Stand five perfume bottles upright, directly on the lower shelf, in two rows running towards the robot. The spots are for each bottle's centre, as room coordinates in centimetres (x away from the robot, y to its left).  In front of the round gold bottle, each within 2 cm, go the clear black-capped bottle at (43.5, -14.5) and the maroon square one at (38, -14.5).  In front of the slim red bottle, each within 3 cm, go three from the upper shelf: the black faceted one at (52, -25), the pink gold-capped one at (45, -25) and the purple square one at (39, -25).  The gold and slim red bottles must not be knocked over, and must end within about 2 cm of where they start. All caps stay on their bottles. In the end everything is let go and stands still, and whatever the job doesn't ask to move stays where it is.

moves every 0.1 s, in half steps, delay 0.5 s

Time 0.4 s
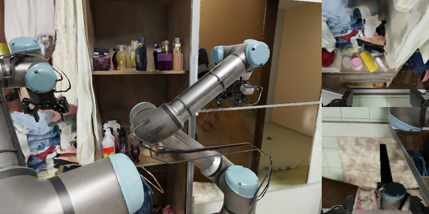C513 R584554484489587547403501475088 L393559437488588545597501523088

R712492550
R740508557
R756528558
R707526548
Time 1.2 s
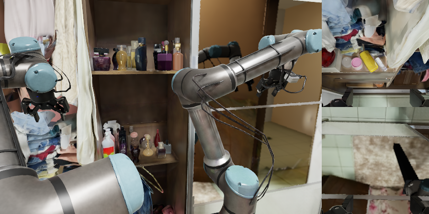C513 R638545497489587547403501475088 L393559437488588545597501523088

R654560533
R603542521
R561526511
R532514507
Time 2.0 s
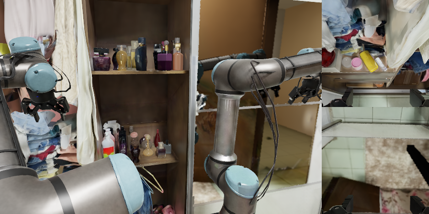C513 R684557508489587547403501475088 L393559437488588545597501523088

hold
hold
hold
L502500502
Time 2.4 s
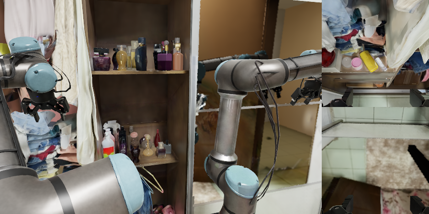C513 R687558508489587547403501475088 L393559437488588545597501523088

L503500508498502498500
L509500517496504498500
L517502532494508495500
L528504545492510495500
L545508560492512495500
L564514576490514495500
L587520588490516497500
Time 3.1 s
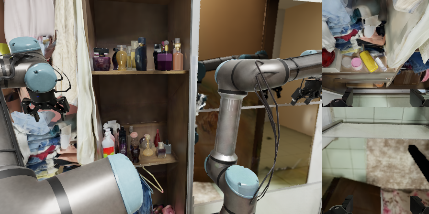C513 R687558508489587547403501475088 L393559437489588545597501523088

L612528596490518497500
L640536598492518499500
L666544595494518499500
L689550585496518502500
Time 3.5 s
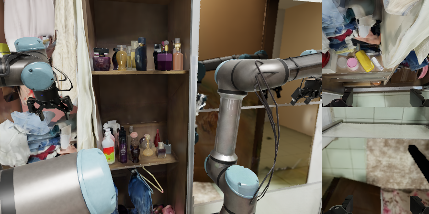C513 R687558508489587547403501475088 L396559442492590543598499519088

L705556570498518502500
L712558550500516502500
L708558532502516502500
L691554515504514502500
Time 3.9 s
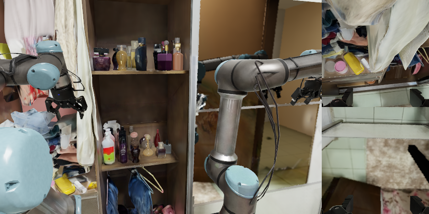C513 R687558508489587547403501475088 L408562453496592540599499512088

L662546504504512500500
L623536497502508500500
L579522497
L546512498
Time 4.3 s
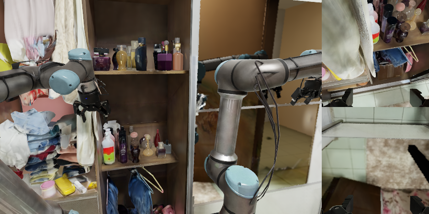C513 R687558508489587547403501475088 L431569462499592539600500505088

L524506498
L510502499
L504500500
hold
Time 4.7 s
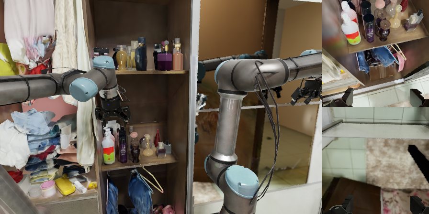C513 R687558508489587547403501475088 L452575463500592540600500499087

hold
hold
L503500510502500500500
L511502535506500503500
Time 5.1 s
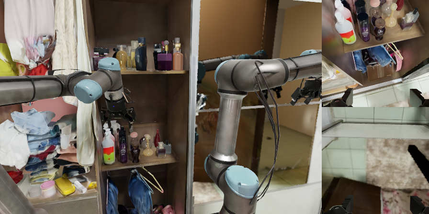C513 R687558508489587547403501475088 L456576463501592540600500499088

L524504574510498503500
L542510620516496505500
L560520666524494506500
L580534708529492509500
L598554739535490509500
L580548690528492506500
L591570701532492507500
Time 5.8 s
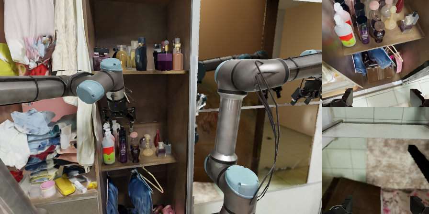C513 R687558508489587547403501475088 L457576467500591542600501499088

L601594707534490505500
L613626723540488505500
L591608677532490503500
L596632671534488503500
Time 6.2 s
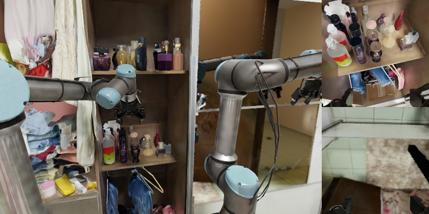C513 R687558508489587547403501475088 L466579490496586551600504502087

L597656659536488503500
L599684651538486501500
L577652613530488501500
L572666597530488499500
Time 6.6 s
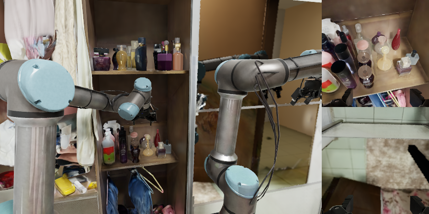C513 R687558508489587547403501475088 L478589515491577563600506507087

L564672576530488499500
L557680563530488499500
L548676548528488498500
L537656531524488498500
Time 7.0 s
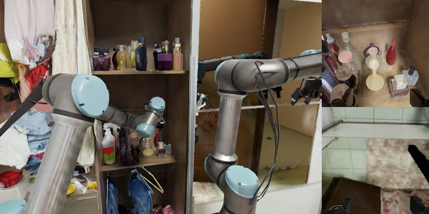C513 R687558508489587547403501475088 L489606535487567573599505513087

L525620518518492498500
L515578509510494499500
L508546503506496499500
L502524500
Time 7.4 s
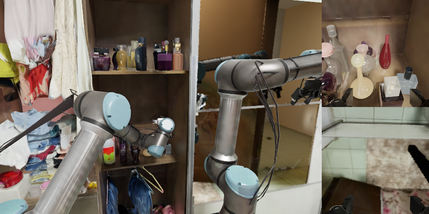C513 R687558508489587547403501475088 L498627546484557580598503518087

L500512500
L500506500
hold
hold
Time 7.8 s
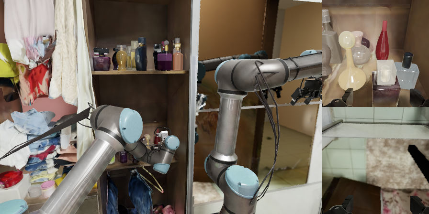C513 R687558508489587547403501475088 L501642549481551584598501522087

hold
hold
hold
L501506510500500500493
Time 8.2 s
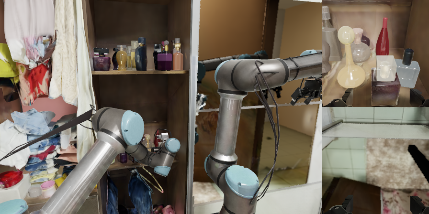C513 R687558508489587547403501475088 L501644549480550584597500523087

L500512520500500500493
L502514526500500500493
L499518534500502500487
L499520538500502500493
L499522538500500500494
L499522540500500500491
L496522542
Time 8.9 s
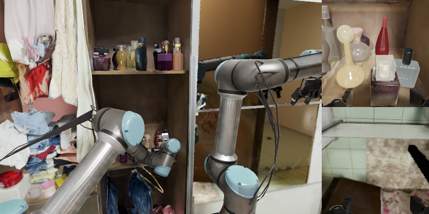C513 R687558508489587547403501475088 L502645550480550584597500523085

L497522538
L495522538
L493522538
L493518532
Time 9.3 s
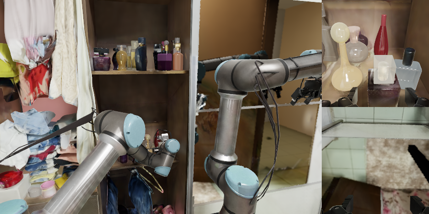C513 R687558508489587547403501475088 L502647554481550585597500522075

L494516528
L494514524
L494510518
L497508512
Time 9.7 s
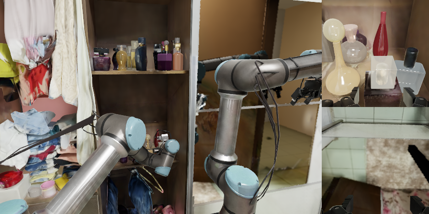C513 R687558508489587547403501475088 L502650559481550585597500523071

L497504508500500500460
L498502504500500500460
L498502504500500500460
hold
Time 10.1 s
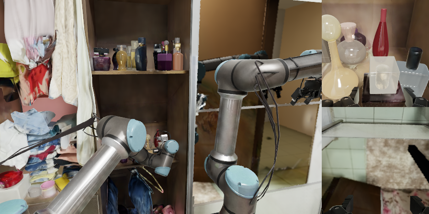C513 R687558508489587547403501475088 L501651562481550585597500523071

L498502502500500500460
L500502502498500500460
L494490495498498502460
L491480487498494502460
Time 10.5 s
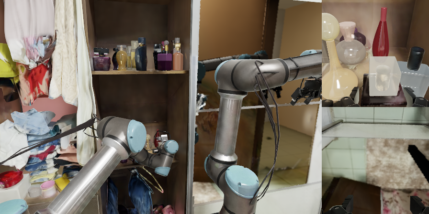C513 R687558508489587547403501475088 L501652563481550585597500523065

L482470474500488502490
L475458462500484500490
L477454460502484500490
L477458462502484498490
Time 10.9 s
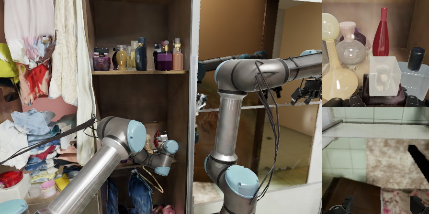C513 R687558508489587547403501475088 L501652563481550585597500523054

L484468473502488500490
L490476481502492500490
L495484488
L499488494
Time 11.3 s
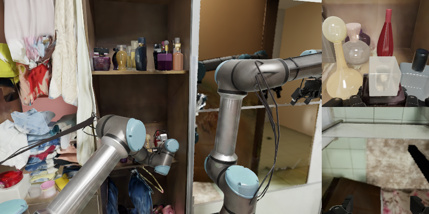C513 R687558508489587547403501475088 L498650561477550583596501527054

L500490496
L502490496
L502492498
L502494498
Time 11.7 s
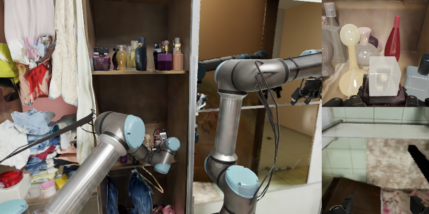C513 R687558508489587547403501475088 L496647558472550582595501532054

hold
hold
hold
hold
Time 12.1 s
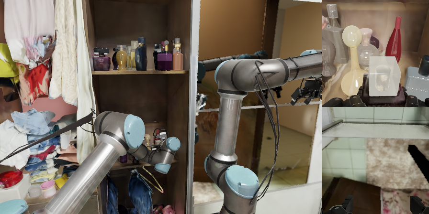C513 R687558508489587547403501475088 L496646557472550582595501532054

hold
L476516474498490498490
L430540422498472498490
L409548396500462500490
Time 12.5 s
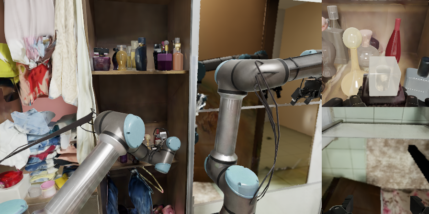C513 R687558508489587547403501475088 L496645557472550582595500532054

L420540407500468500490
L442526433500476500490
L467514461500486500490
L484506481500494500490
L493504491
L496502496
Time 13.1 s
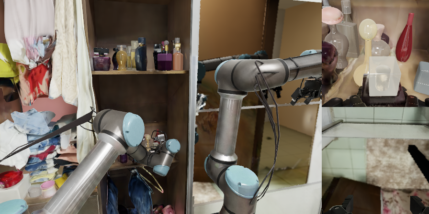C513 R687558508489587547403501475088 L490649550465550579591500540054

hold
hold
hold
hold
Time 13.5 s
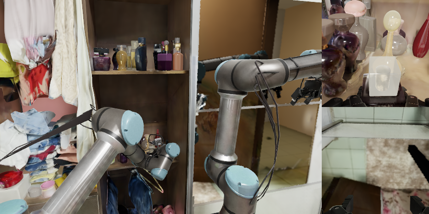C513 R687558508489587547403501475088 L485651544459550576588500547054

hold
L502502502
L500502502500500500514
L500502502500500500513
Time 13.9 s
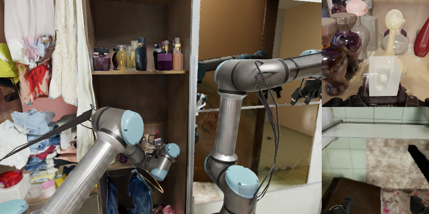C513 R687558508489587547403501475088 L484652543459550576588500547054

L500504500500500500513
L500506500500500500513
L503490494498500500511
L505476490498502500500
L510448483496506500500
L514424475496508498500
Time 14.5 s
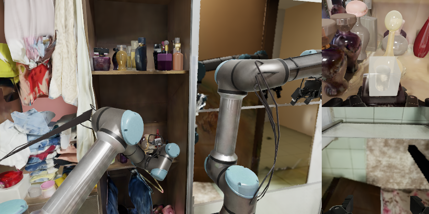C513 R687558508489587547403501475088 L485651544459550576588500547055

L517408471496510498500
L519398471494512497500
L521394484492516497495
L524392496488520495495
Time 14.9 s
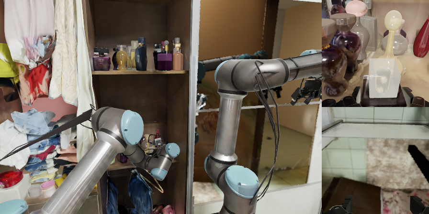C513 R687558508489587547403501475088 L485651543459550576588500547067

L528400521486528495486
L531408541482532494486
L528428549482532494482
L528442549484530495483
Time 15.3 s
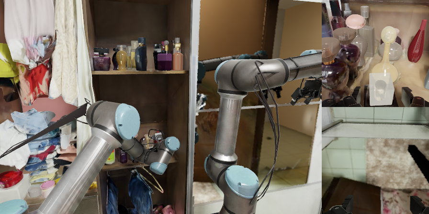C513 R687558508489587547403501475088 L487641541463552577590500544067

L526456544486526495490
L525464540486524497492
L521472534488520497500
L523478532488522497495
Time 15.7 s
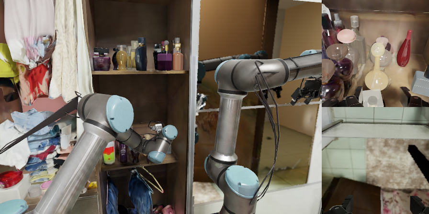C513 R687558508489587547403501475088 L490629542472557577594500534058

L527482532488524497495
L531484533488526499495
L531484531488526499490
L528486526490522499500
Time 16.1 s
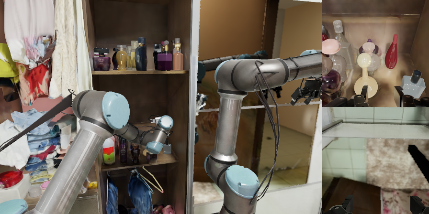C513 R687558508489587547403501475088 L494624548482563576597500523045

L528492523490520499500
L526496520490520499500
L527500518490518499500
L525502516490518499500
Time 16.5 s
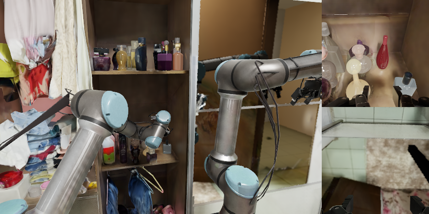C513 R687558508489587547403501475088 L497622552490567574599500513040

L523502514492518499500
L519502512492514501500
L519502512494514501500
L517504510494512501500
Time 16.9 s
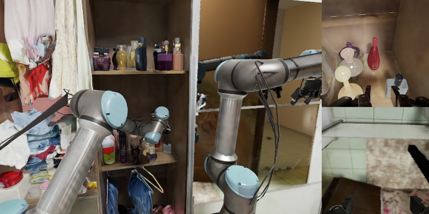C513 R687558508489587547403501475088 L501621555497570572600500504035

L515504507494512501500
L515504507494510499500
L513504507494510499500
L512504505496508500500
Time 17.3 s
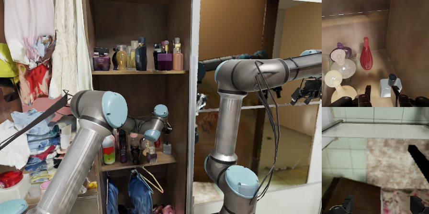C513 R687558508489587547403501475088 L504621557502572569600500497035

L512504505496508500500
L510504505496506502500
L508504505496506502500
L508504503498506502500
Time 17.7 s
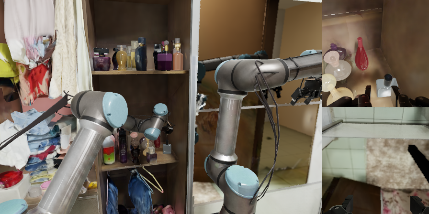C513 R687558508489587547403501475088 L506621558506574567600500492035

L508504503
L506504503498504500500
L506504503498504500500
L506504503496504500500
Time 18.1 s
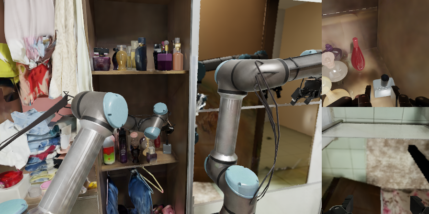C513 R687558508489587547403501475088 L507621559508575566599500488035

L506504503496504500500
L506504503496506500500
L506502503
L506502503
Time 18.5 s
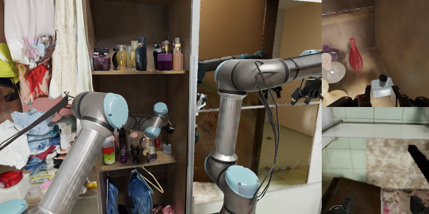C513 R687558508489587547403501475088 L508621559509575565599500486035

L506502503498504502500
L506504501
L504504500
hold
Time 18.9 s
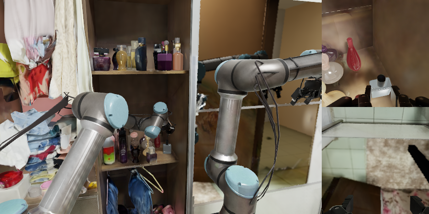C513 R687558508489587547403501475088 L509622559510576564599500484035

hold
hold
hold
L501510506500502500500
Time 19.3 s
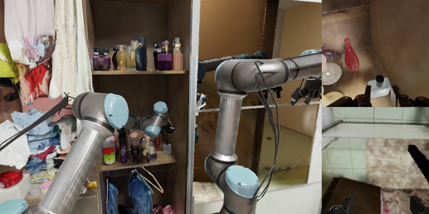C513 R687558508489587547403501475088 L510622560511576564598500483035

L503518514500504500500
L503522516
L502526522500504500500
L502530526500504500500
L502530528500504500500
L501532530500504500500
L503534530500504498500
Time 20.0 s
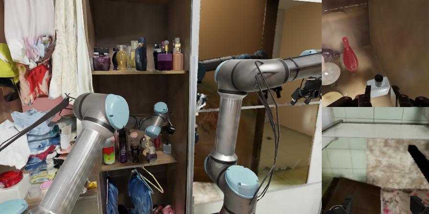C513 R687558508489587547403501475088 L511623560512577563598500481035

L502532528
L504532528500504498500
L503532530
L502528526
